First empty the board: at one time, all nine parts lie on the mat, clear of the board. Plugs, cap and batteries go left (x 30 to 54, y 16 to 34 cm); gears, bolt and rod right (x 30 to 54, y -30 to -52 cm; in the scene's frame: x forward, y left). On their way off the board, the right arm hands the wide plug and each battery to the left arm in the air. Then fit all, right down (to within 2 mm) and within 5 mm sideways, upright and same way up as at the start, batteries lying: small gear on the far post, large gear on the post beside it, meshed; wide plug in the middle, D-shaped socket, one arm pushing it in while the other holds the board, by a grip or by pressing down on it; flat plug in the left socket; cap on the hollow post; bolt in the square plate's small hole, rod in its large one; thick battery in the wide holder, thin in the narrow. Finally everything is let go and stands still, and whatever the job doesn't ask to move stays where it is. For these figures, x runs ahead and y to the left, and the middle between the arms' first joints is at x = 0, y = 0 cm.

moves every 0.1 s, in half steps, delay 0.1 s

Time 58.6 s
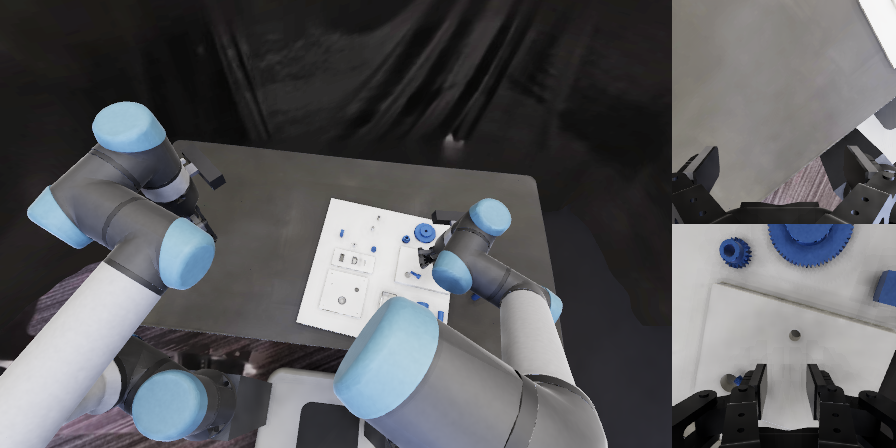C564 R568726331483598502598517505028 L434666328500600497568498427085

R493498474518464520500
R491498476523464519500
R492496478525464517500
R492494480529466516500
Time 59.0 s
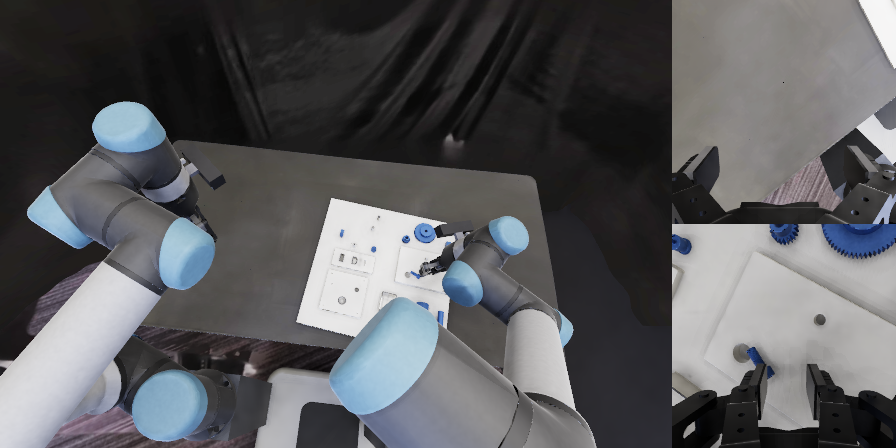C564 R566727326470595508592527530028 L434666328500600497568498427085

R491492482529468516500
R491492486532468514500
R492490490533470510500
R493490493535472507500
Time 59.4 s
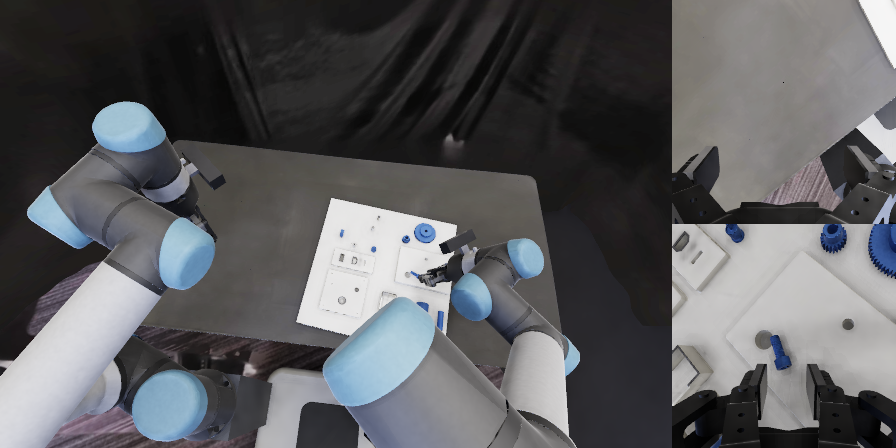C564 R565726323458589518580527553028 L434666328500600497568498427085

R495488495535476507500
R496490497534478505500
R498488498532482502500
R498490500531484500500
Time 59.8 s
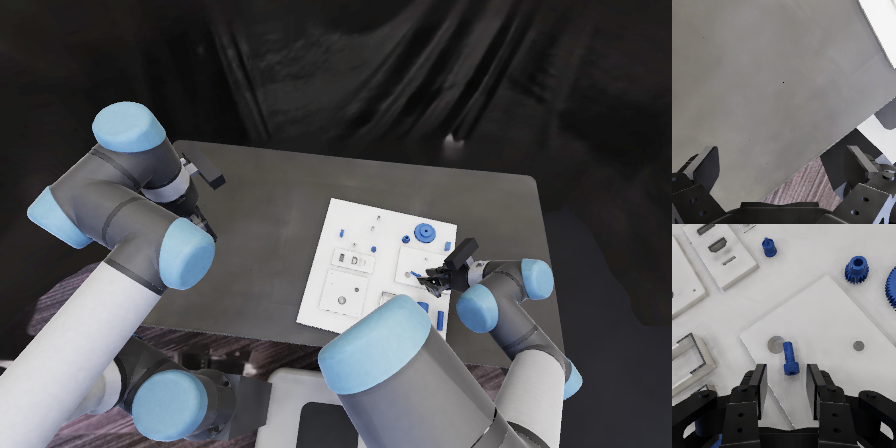C564 R564724323451582529570517569028 L434666328500600497568498427085

R498490500529486500500
R500492502525488499500
R500492500519490498500
R502492500515494499500
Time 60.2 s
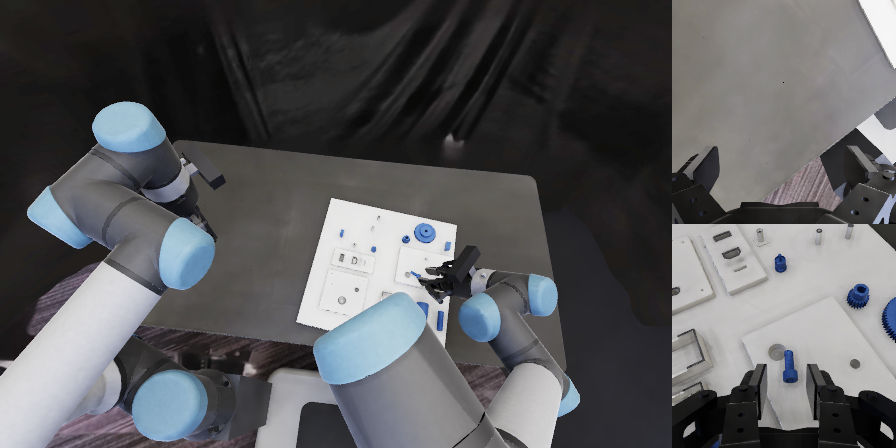C564 R564722323448577538564505577028 L434666328500600497568498427085

R500494500509496498500
hold
hold
hold
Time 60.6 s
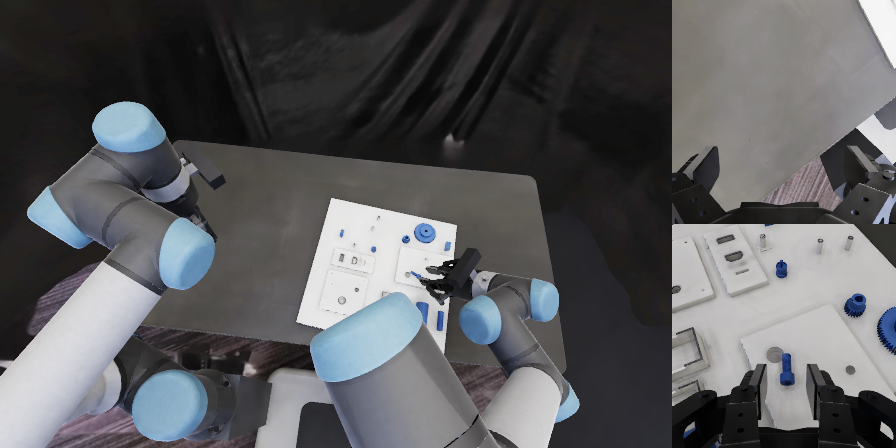C564 R564722323448575541562500579028 L434666328500600497568498427085

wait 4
R498510502
R497518506500496500500
R495524507
R492522509500494502500
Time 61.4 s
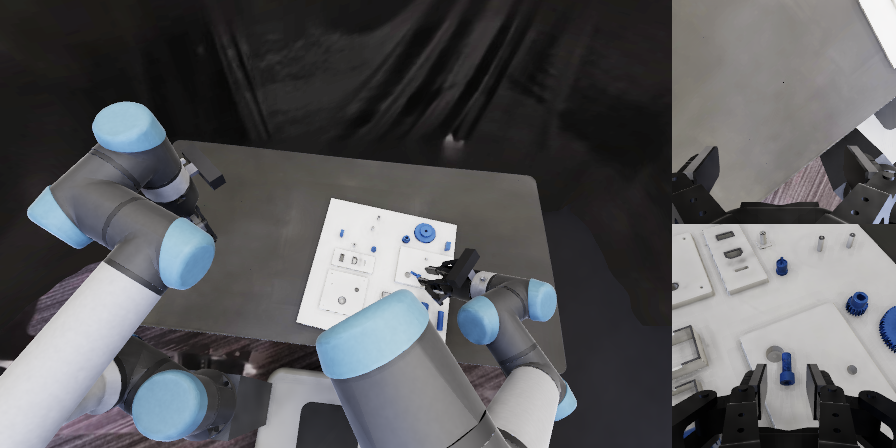C564 R563723323448575541561500579028 L434666328500600497568498427085

R492520509
R490518508
R495512507
R493510505
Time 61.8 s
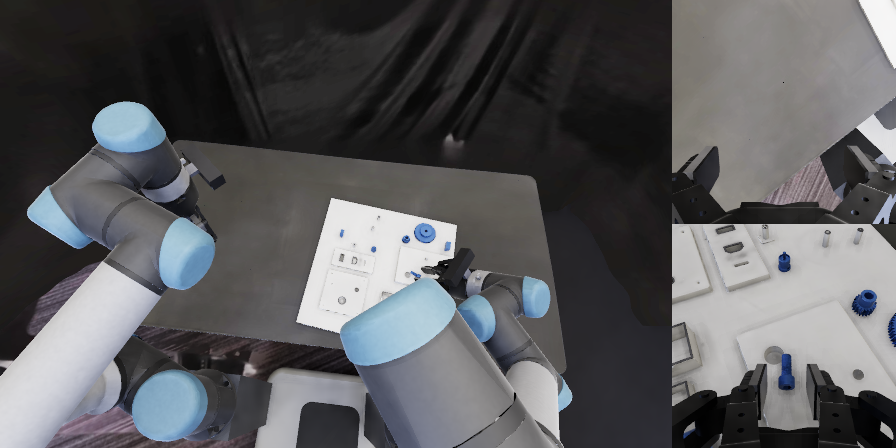C564 R562727324447575539560500580028 L434666328500600497568498427085

R493508505
R493508505
R495506505
R495506503
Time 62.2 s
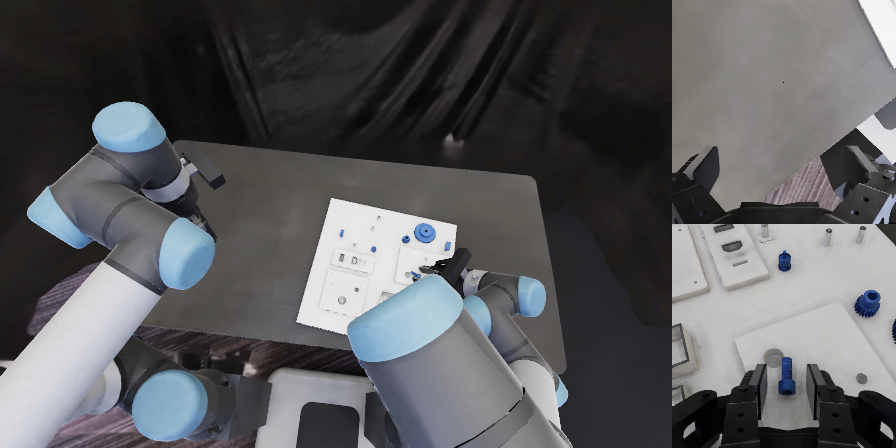C564 R561728325447575539559500580028 L434666328500600497568498427085

R495506503
R498504502500500500472
R498502502500500500472
R498498502500500500473
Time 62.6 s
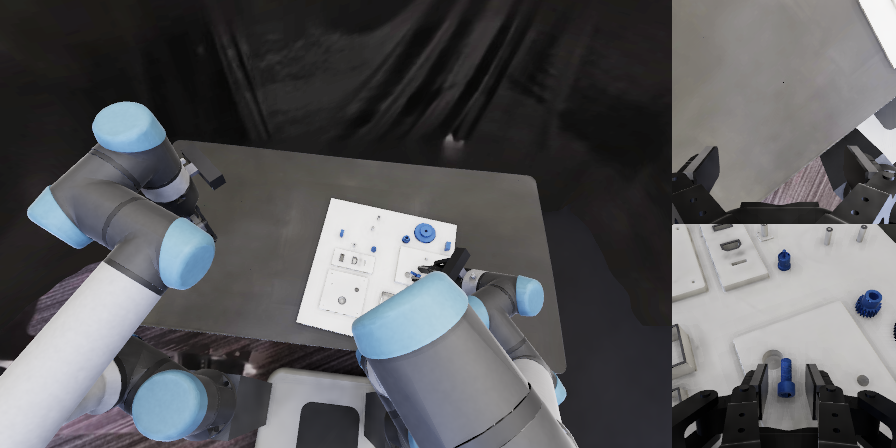C564 R561729325447575539559500580020 L434666328500600497568498427085

R500498502500500500488
R500474500500500500489
R502452500500500500489
R502456502
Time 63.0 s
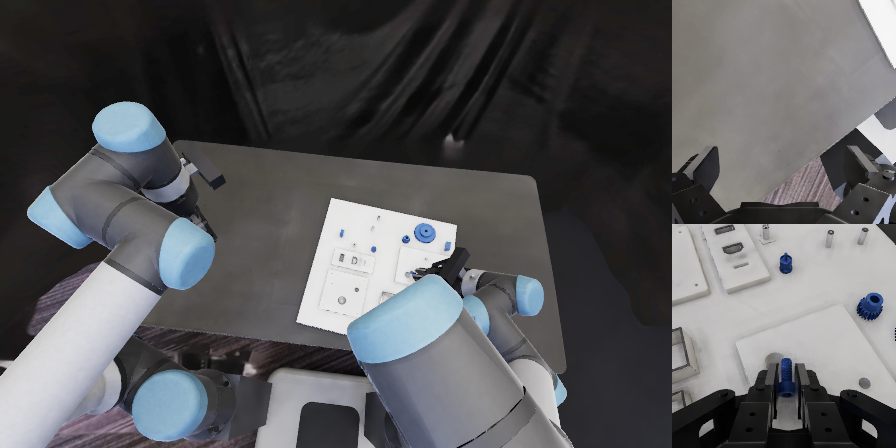C564 R560727325447575539559500580011 L434666328500600497568498427085

R504480503
R504498503
R504498503
hold
R504498503
R504498503
R504498503
hold
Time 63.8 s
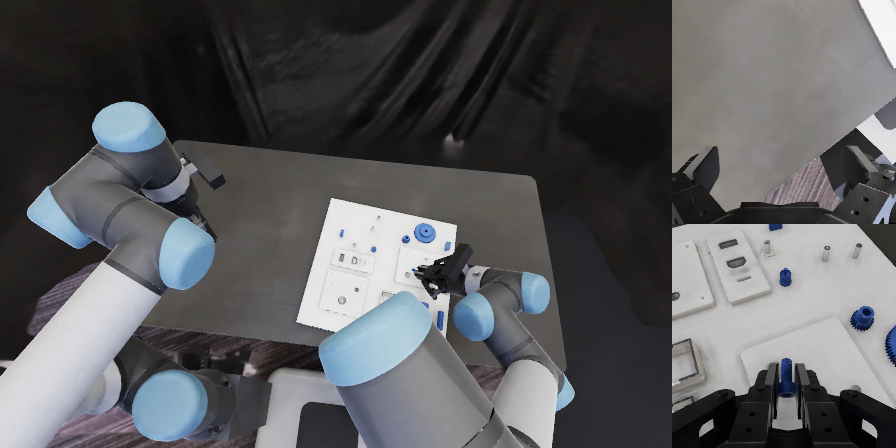C564 R560723325447575539559500580011 L434666328500600497568498427085

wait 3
R500470500
R500442500
R500408500
R500398500
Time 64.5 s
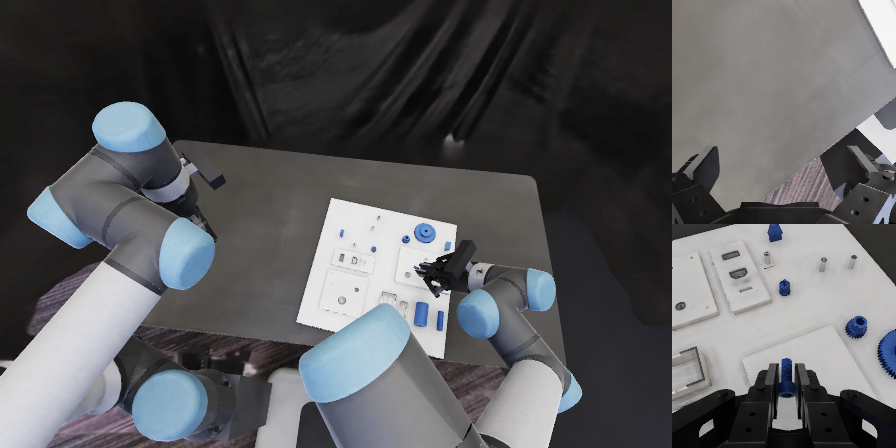C564 R560716326447575539559500580011 L434666328500600497568498427085

R500404500
R500420500
R500458500
R500480500
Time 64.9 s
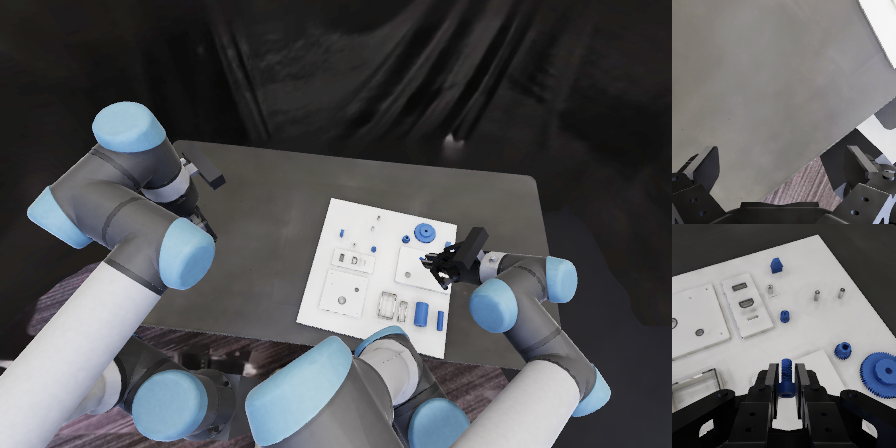C564 R560701326447575539559500580011 L434666328500600497568498427085

hold
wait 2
R500504498496500499490
R502512492488498500490
R505526483474498499490
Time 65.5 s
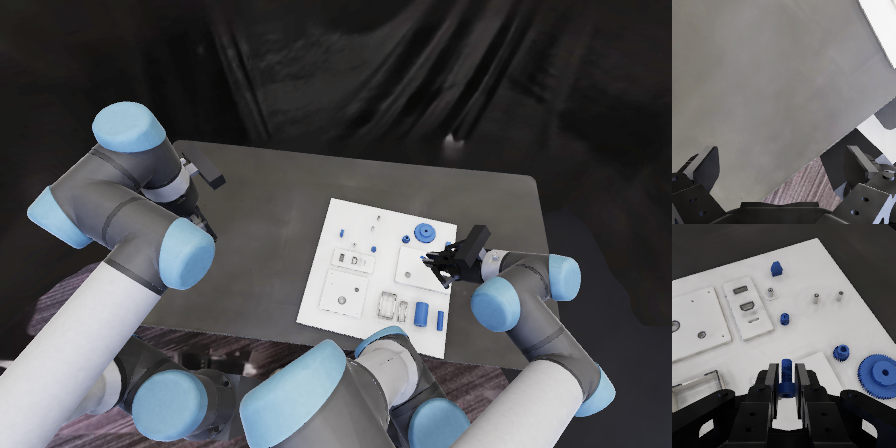C564 R560700325447576538559501580011 L434666328500600497568498427085

R511540474462498497490
R519550465451498490490
R530558463442498484490
R540560461435500477490
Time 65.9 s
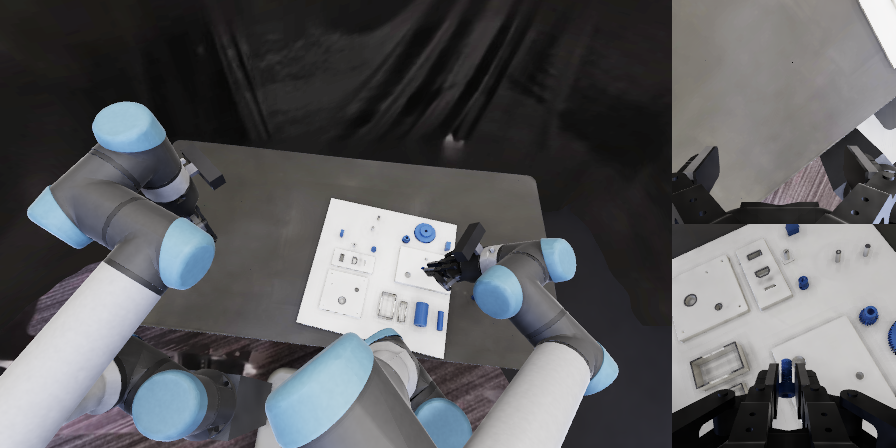C564 R563707320449584518559518579011 L434666328500600497568498427085

R554562466432502470490
R565560470432502460490
R573558482436502451490
R578552495442502444490
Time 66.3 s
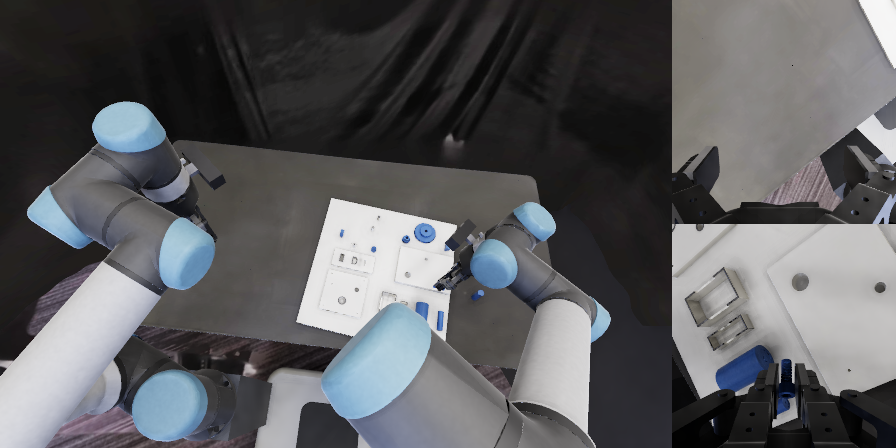C564 R573718314468593481565537566011 L434666328500600497568498427085

R580544510451502439490
R579538522459500437490
R573532533468498435490
R563526543475496438490
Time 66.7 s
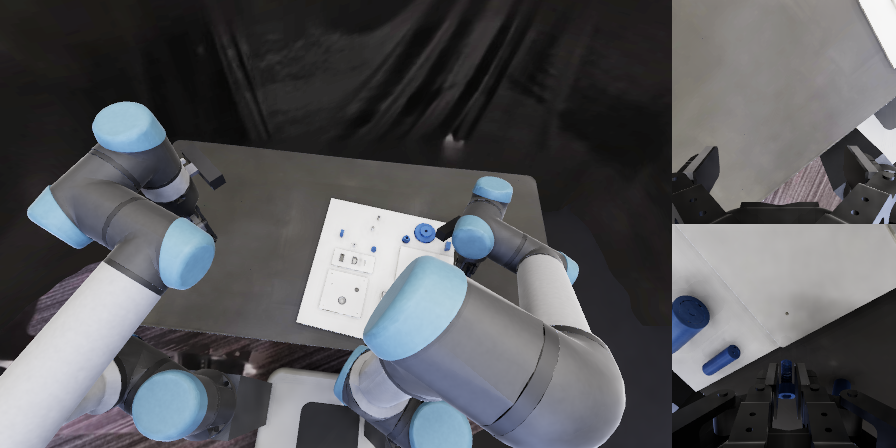C564 R587725316502588453579527555011 L434666328500600497568498427085

R552520547485496444490
R538514544491494453490
R528510536495496464490
R516506523496496479490
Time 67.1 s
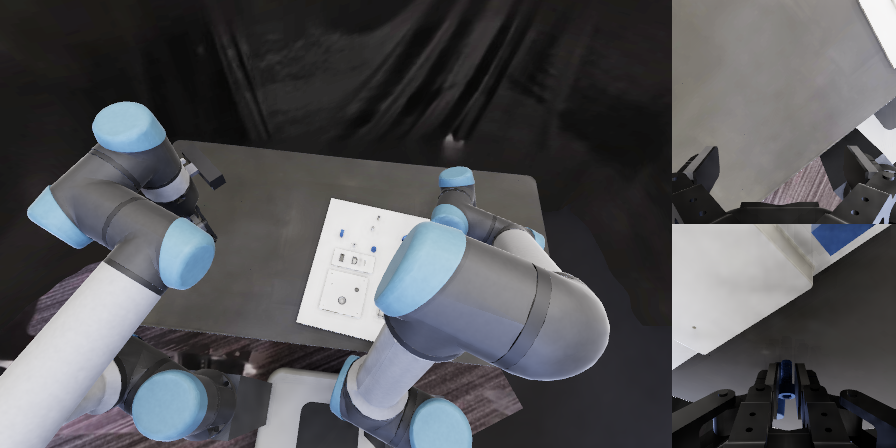C564 R596729324532577445583505556011 L434666328500600497568498427085

R508504510498498491490
hold
hold
hold
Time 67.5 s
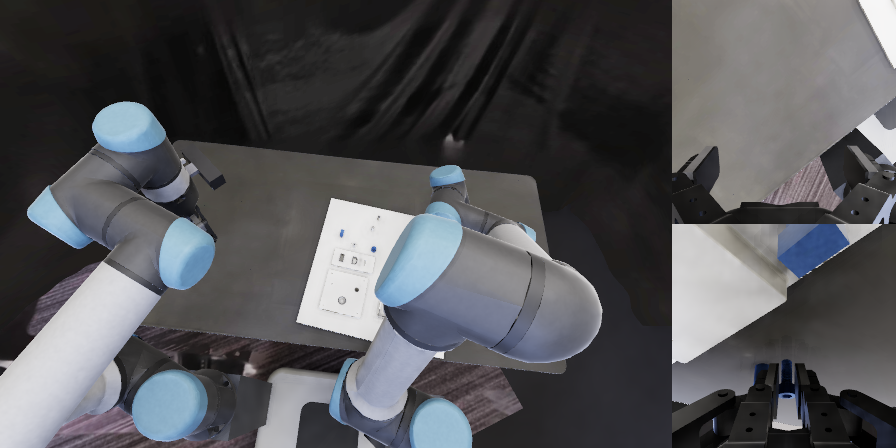C564 R597729326538574445582500557011 L434666328500600497568498427085

hold
R500504500
R500504500
R500506500
R500506500
R500506500
R498506500
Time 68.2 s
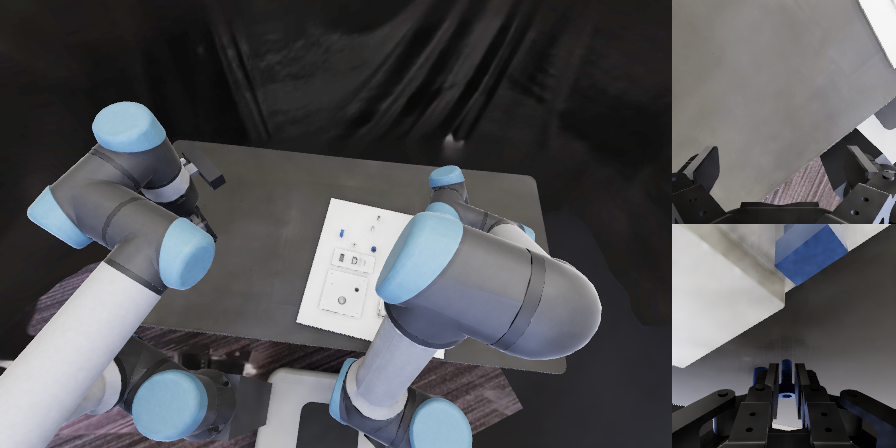C564 R597730326538574445582500557011 L434666328500600497568498427085

R498506498
R498506498
R500506498
R500506498
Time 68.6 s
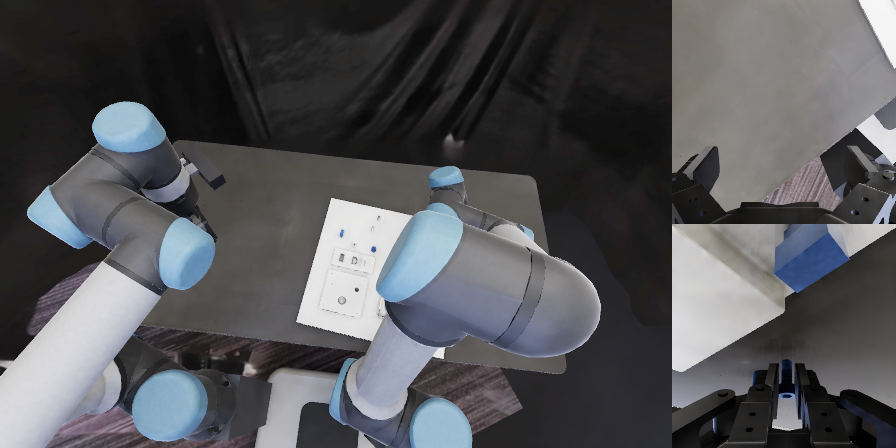C564 R597731327538574445582500557011 L434666328500600497568498427085

R498506498
R498506498
R499504496
R501504496
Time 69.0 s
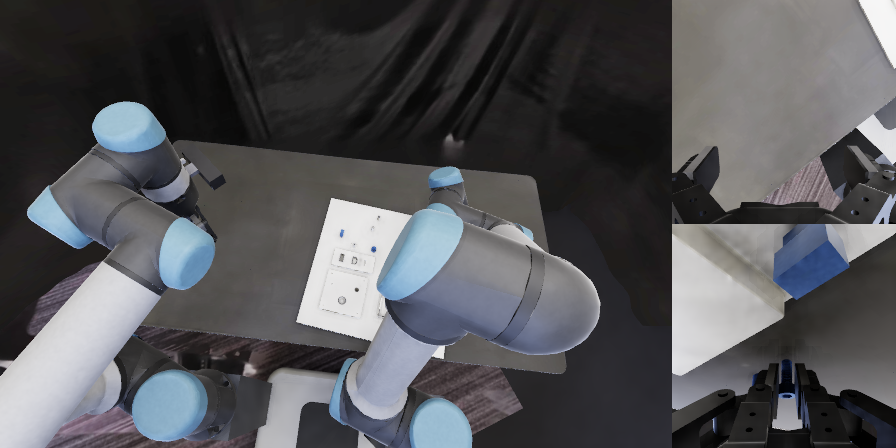C564 R597731327538574445582500557011 L434666328500600497568498427085

R499504496
R499504496
R499504496
R499504496
R499506496
R499506496
R499506496
R499504496
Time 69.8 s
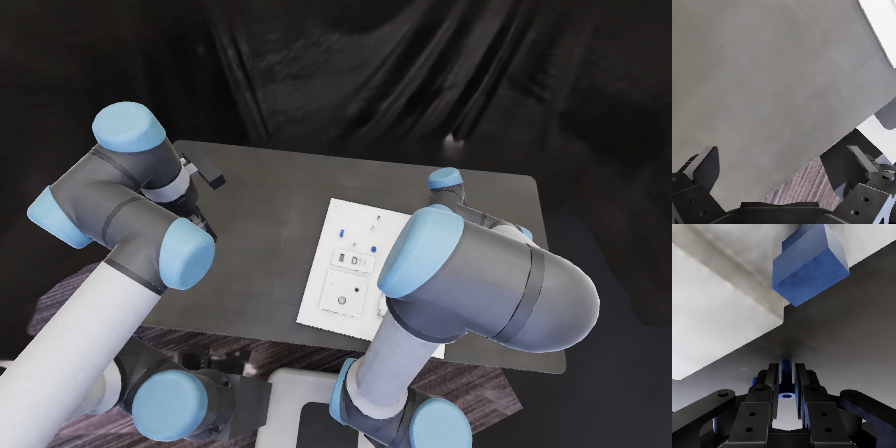C564 R597732327538574445582500557011 L434666328500600497568498427085

R499502496
hold
hold
hold
R500500498500502500514
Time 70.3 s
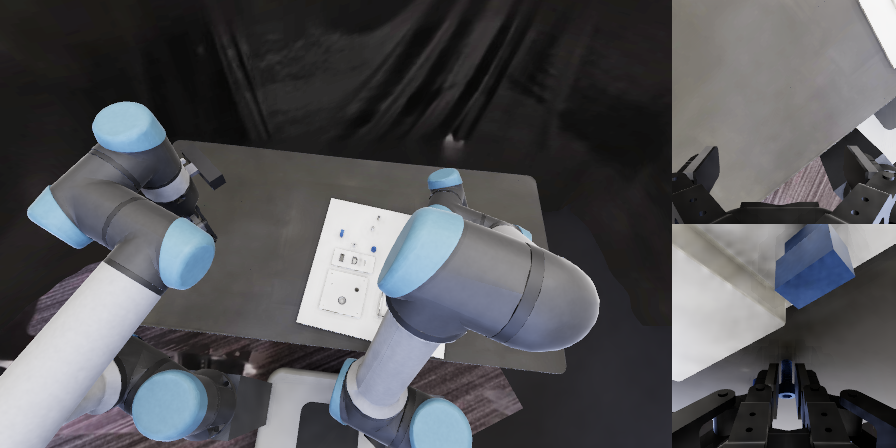C564 R597733327538574445582500557011 L434666328500600497568498427085

R500500498500502500514
R500500498500500500514
R500500500500500500505
R497492504
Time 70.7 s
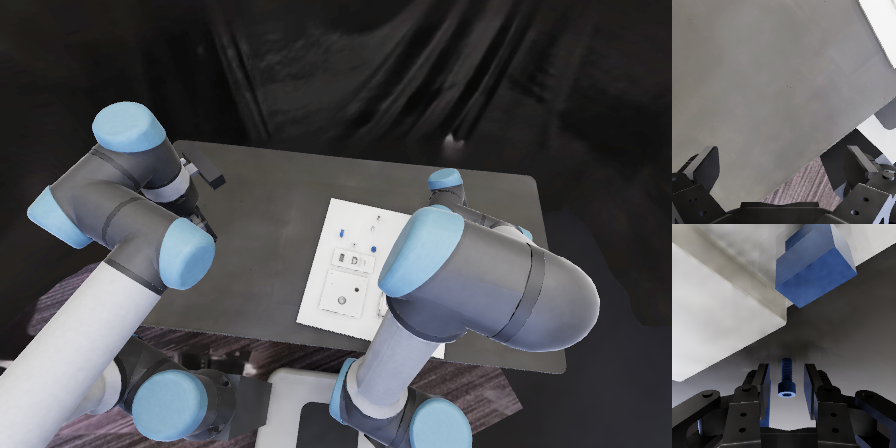C564 R597733326538574445582501557025 L434666328500600497568498427085

R494486509
R493480513
R495478513
R492460519
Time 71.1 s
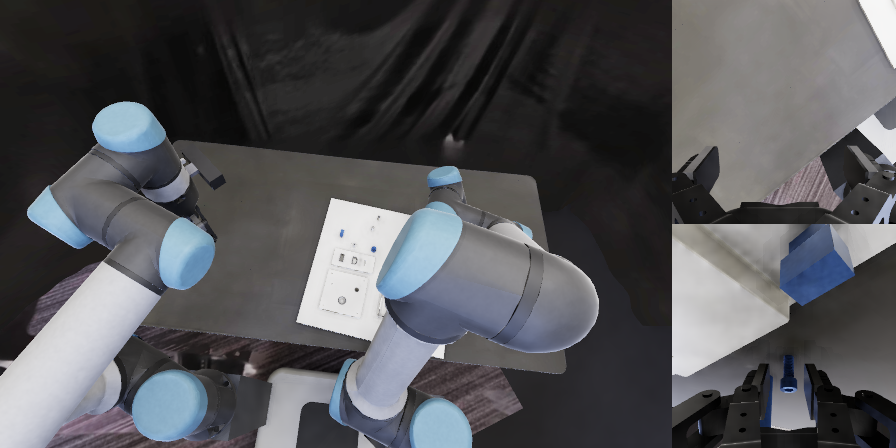C564 R596731327537574444582501557025 L434666328500600497568498427085

R487442524
R490452520
R496476511
R499494504
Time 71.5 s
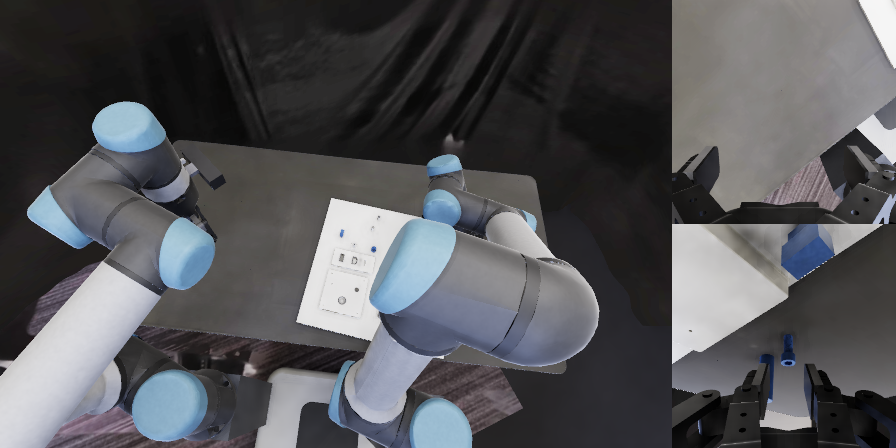C564 R595724330537574444582501557025 L434666328500600497568498427085

R499496504
R499496504
R501496504
R500496502
R500496502
R490498508508504500500
R465506522527518499500
R426514543549536501500
R392514564568552507500
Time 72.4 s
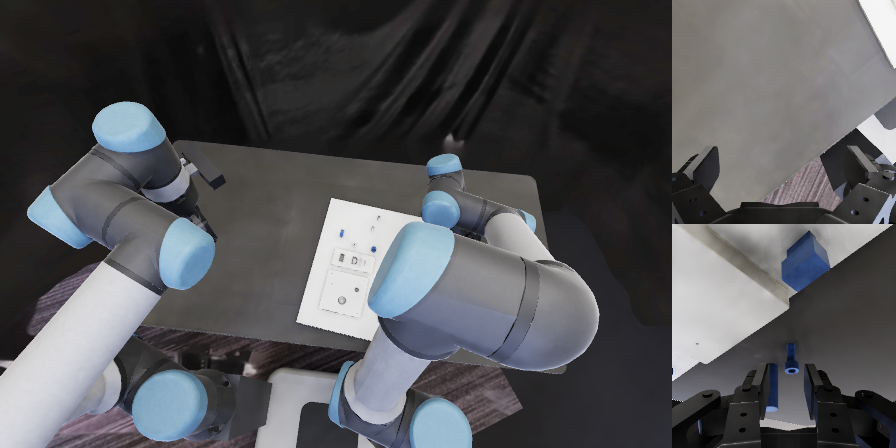C564 R591725332534579449586496551025 L434666328500600497568498427085

R370506582577562513500
R362490589575564521500
R369476586568558526500
R388468572554544527500
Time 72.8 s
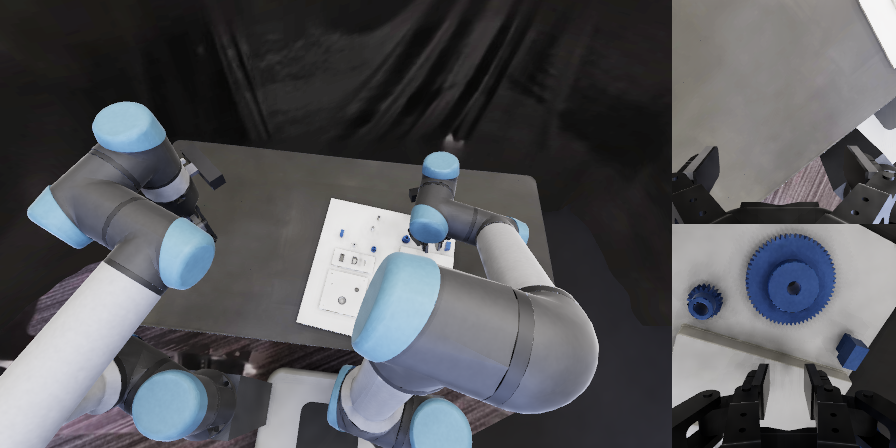C564 R568726346512597481599490512025 L434666328500600497568498427085

R426472547535528519500
R463484521515512509500
R491492506
R498496502
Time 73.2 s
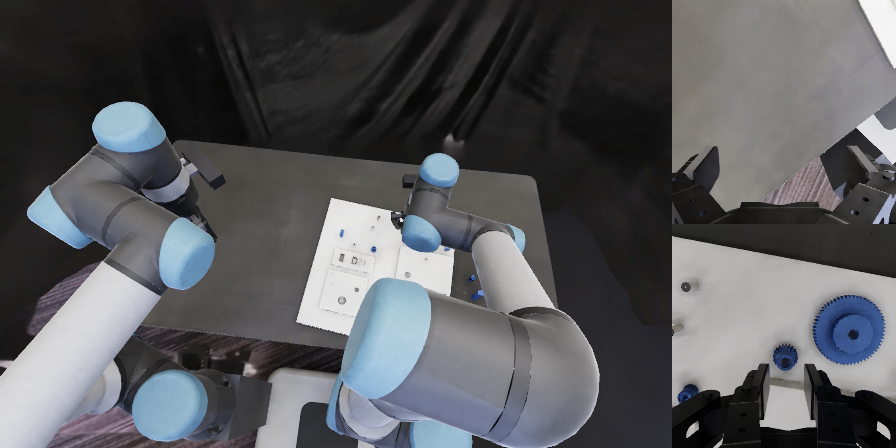C564 R556723354500600499600500494025 L434666328500600497568498427085

R500496502
R500496502
R500496502
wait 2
R500506500502500500506
R500516500502500500506
R500524500500500500506
R500528498
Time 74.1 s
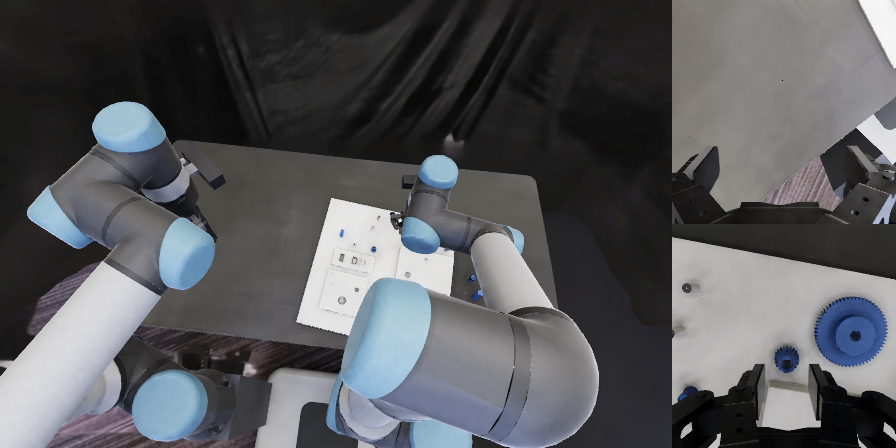C564 R556724354500600501600500494031 L434666328500600497568498427085

R500528498
R500530498
R500528498
R499530496
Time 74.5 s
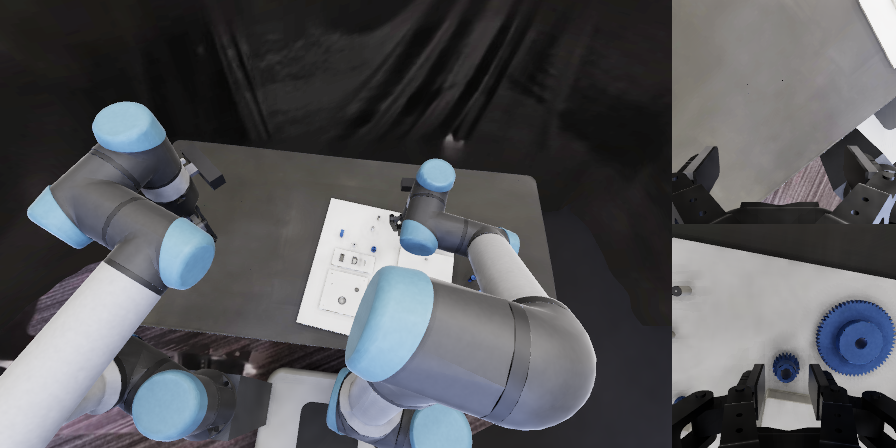C564 R556728354500600500600500494031 L434666328500600497568498427085

R499522496
R499518496
R499510496500500500469
R499508496500500500469
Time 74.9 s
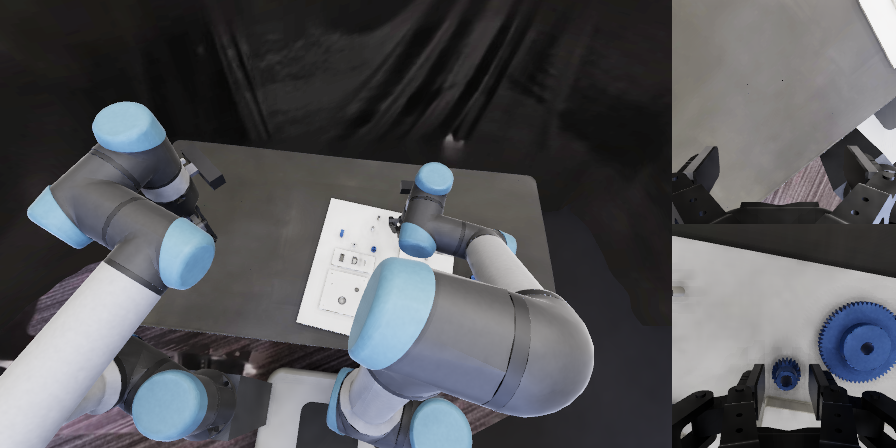C564 R556730354500600500600500494031 L434666328500600497568498427085

R499504496498500500470
R499502496498500502485
R499470496498500502486
R500438498500500500486
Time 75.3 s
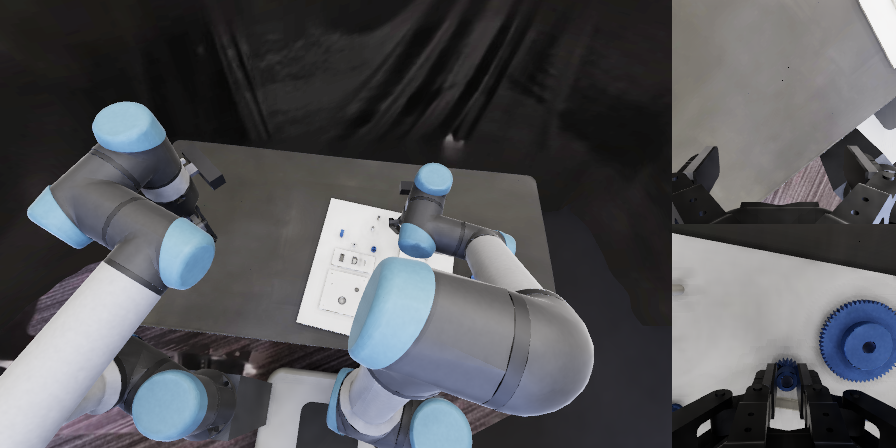C564 R556730354500600500600500494014 L434666328500600497568498427085

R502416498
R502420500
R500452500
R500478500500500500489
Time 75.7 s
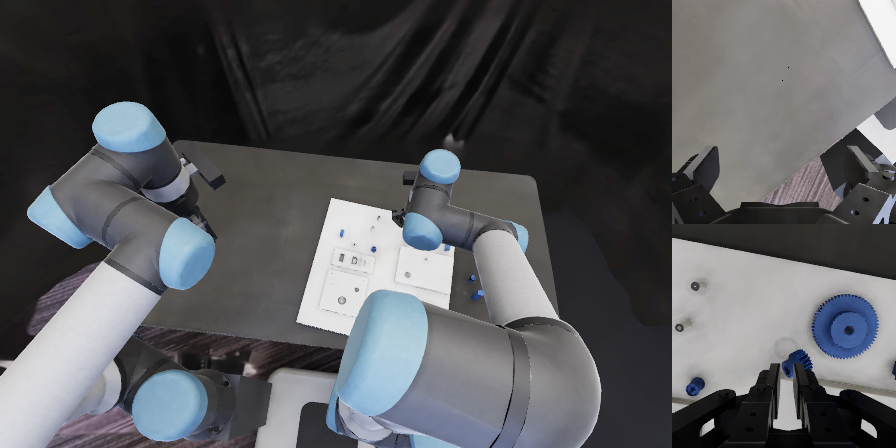C564 R556717354500600500600500494006 L434666328500600497568498427085

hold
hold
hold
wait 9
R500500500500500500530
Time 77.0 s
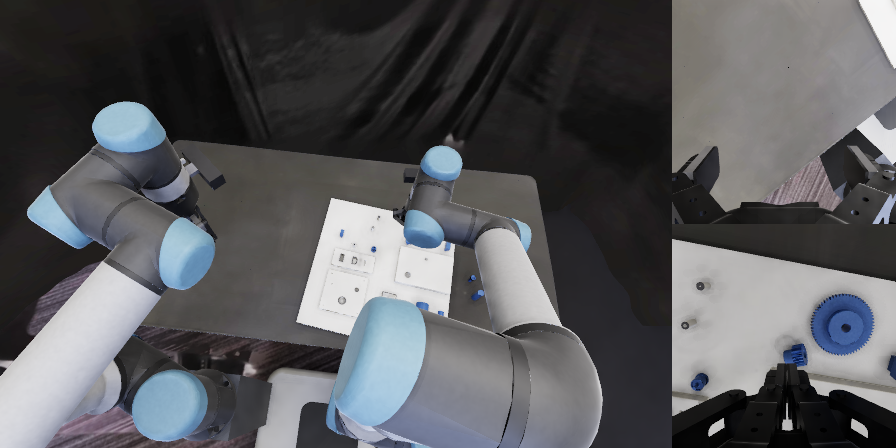C564 R556716354500600500600500494001 L434666328500600497568498427085

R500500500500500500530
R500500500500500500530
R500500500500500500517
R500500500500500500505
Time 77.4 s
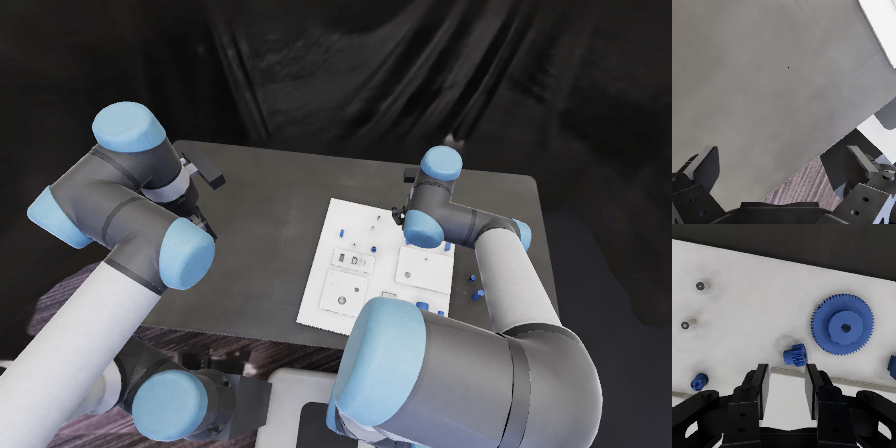C564 R556716354500600500600500494029 L434666328500600497568498427085

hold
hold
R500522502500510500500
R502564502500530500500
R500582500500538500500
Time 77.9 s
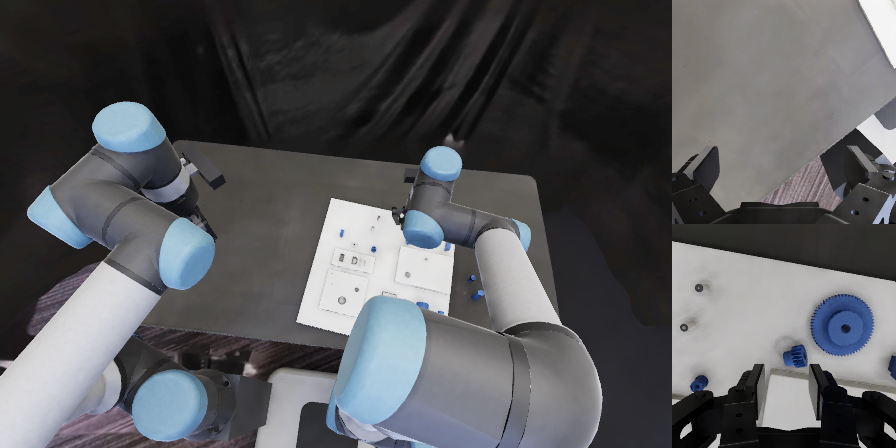C564 R556718354500600500600500491031 L434666328500600497568498427085

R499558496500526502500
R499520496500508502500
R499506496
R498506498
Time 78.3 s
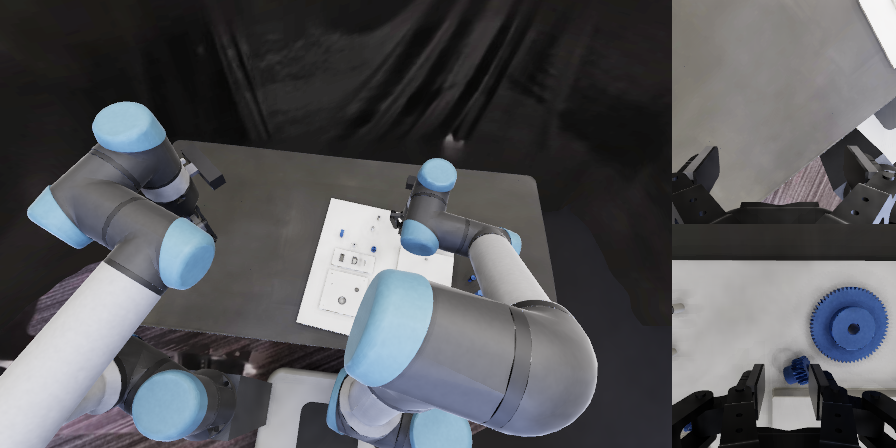C564 R556726354500600501597500477031 L434666328500600497568498427085

R498504498
R498504498
R498504498
R498504498
R498504498
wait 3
R500500500504512489495
R502496500510522480495
R502494500516530472500
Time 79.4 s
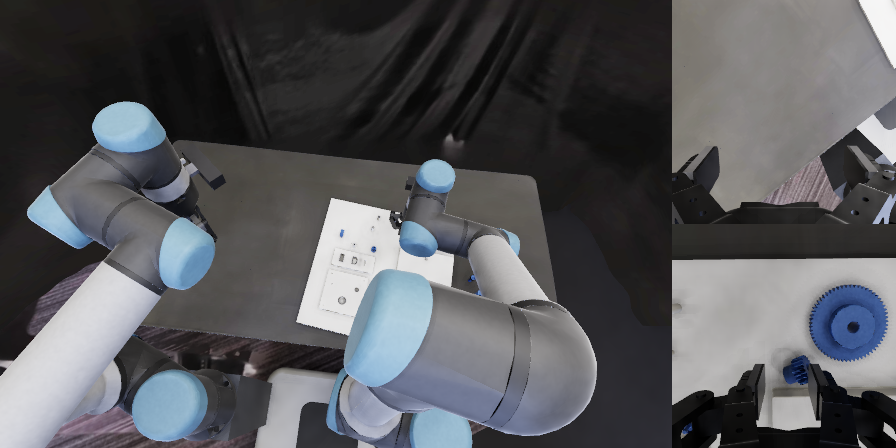C564 R556727354503600502596498473029 L434666328500600497568498427085

R502492500517530475500
R502494500517530475500
R502492498516530472500
R502494498516530472500
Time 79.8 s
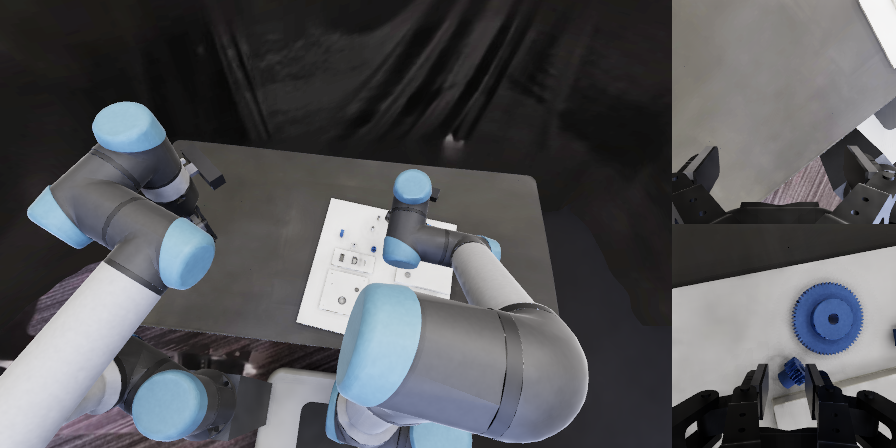C564 R557726354520597510588486455027 L434666328500600497568498427085

R502494498516530472500
R502496498515528474500
R502496498516528472500
R502498498516530472500
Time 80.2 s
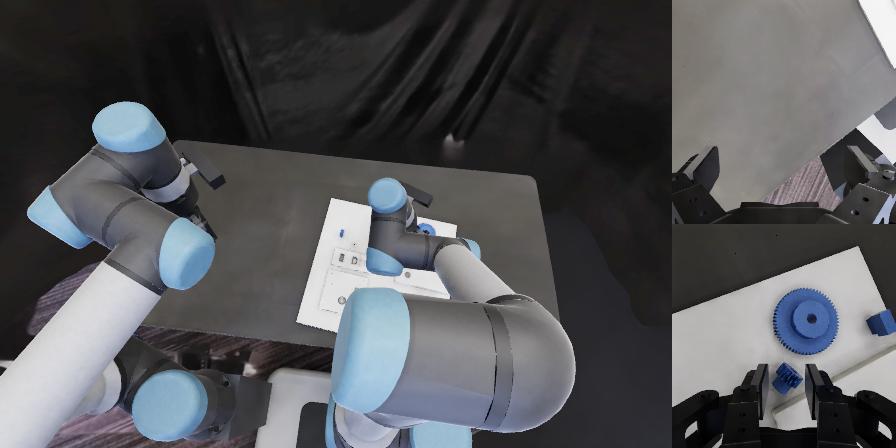C564 R557725354539591513575477438027 L434666328500600497568498427085

R502500498516530472500
R502500498515530474500
R502498500515530474500
R502498502517530475500
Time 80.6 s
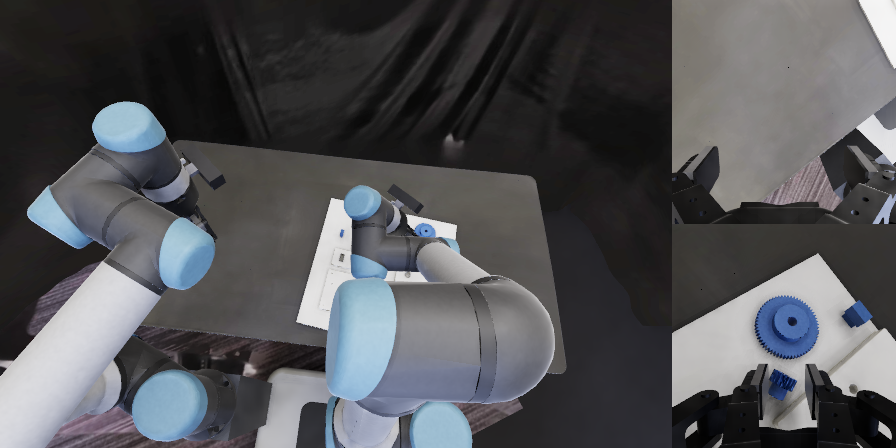C564 R558725353556582513557473423027 L434666328500600497568498427085

R502498502518530473500
R502500502518528473500
R502498502516530472500
R502500500516530472500
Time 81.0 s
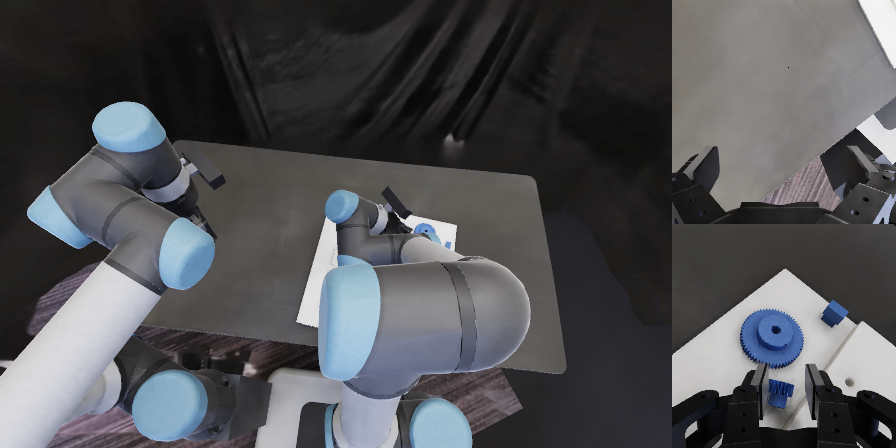C564 R558725353571570509537473411027 L434666328500600497568498427085

R502498500516530472500
R502500502511518484500
R499498504505508493500
R499500504
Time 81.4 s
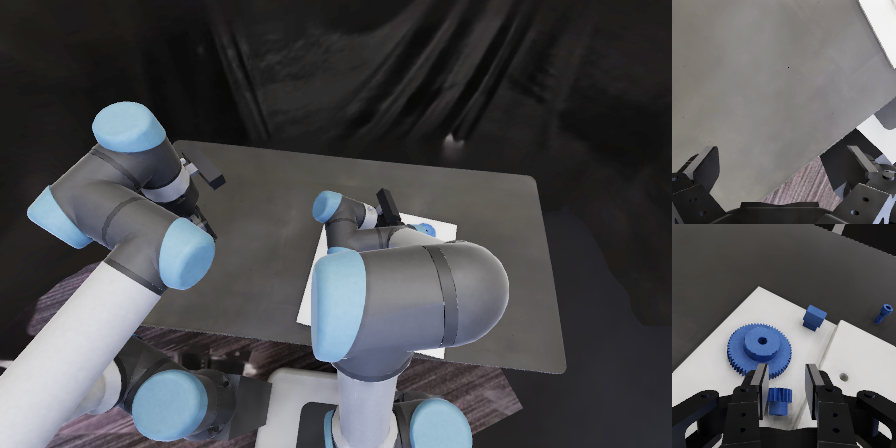C564 R559725353581559502519477405027 L434666328500600497568498427085

hold
hold
R499498504
R499498504
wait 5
R502502500
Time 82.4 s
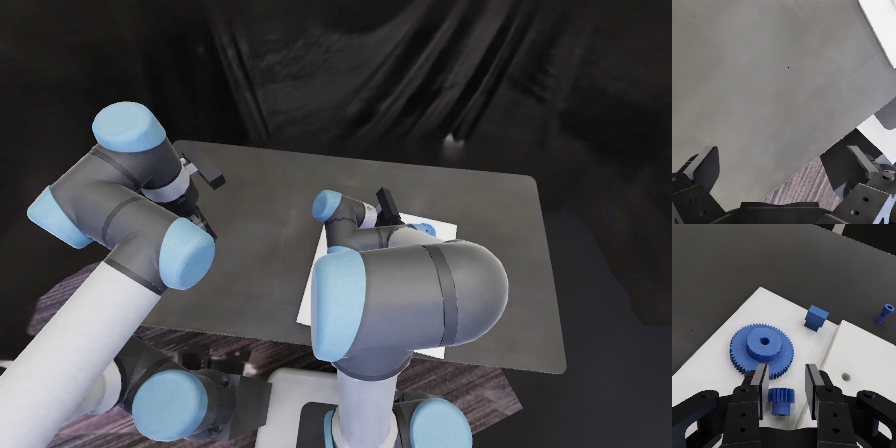C564 R558725353581559502519477405027 L434666328500600497568498427085

hold
R502504500
R504504501
R504506501
R504506501500502500500
